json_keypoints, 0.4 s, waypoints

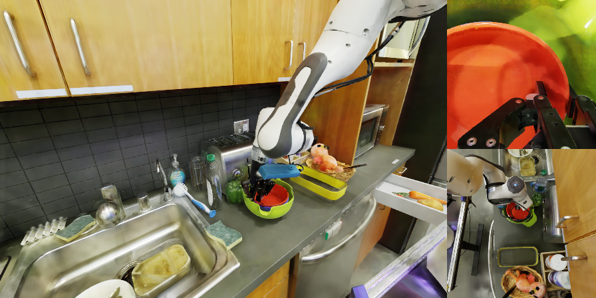R 443 261 209, 2 20 -98, 6 98 20, 23. Camera -16 584 630, 85 -39 -35, -44 -90 -6
{"arm": {"points": [440.7, 236.8, 326.3, 441.9, 239.7, 204.4, 444.6, 281.5, 212.9]}}

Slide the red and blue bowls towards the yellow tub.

{"arm": {"points": [437.9, 236.3, 370.0, 438.2, 249.2, 250.3, 439.6, 269.0, 254.2]}}
